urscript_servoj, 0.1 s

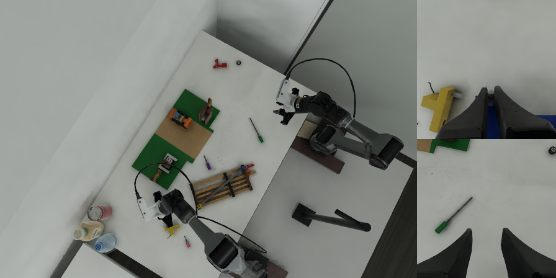R joints -10 56 -38 14 51 -26, 224 -300 159, 46 7 -88, 14 -99 0, 31. L joints -14 118 -85 28 59 -82, 426 291 54, 16 40 -90, 81 -57 -10, 7. Camera 291 131 1440, 8 -14 -99, -86 -50 0
servoj([-0.1826, 0.9744, -0.6686, 0.2420, 0.8824, -0.4597]) # right
rq_move(166) # right
servoj([-0.2385, 2.0632, -1.4802, 0.4804, 1.0340, -1.4264]) # left
rq_move(236) # left

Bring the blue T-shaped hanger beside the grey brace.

rq_move(167) # right
servoj([-0.2382, 1.9524, -1.4045, 0.3646, 0.9875, -1.1697]) # left
rq_move(255) # left
